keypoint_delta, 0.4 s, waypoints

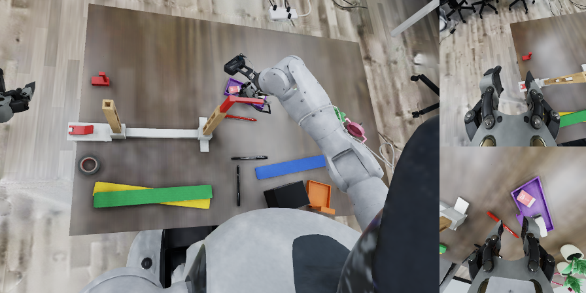R 292 798 411, -19 97 18, 71 0 70, 40. L -300 605 275, 10 56 82, 99 0 -12, 47. Camera 875, 25 94 25, 97 -26 0

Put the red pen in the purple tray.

R511506477510501466461501487 L500500500505500500496500501
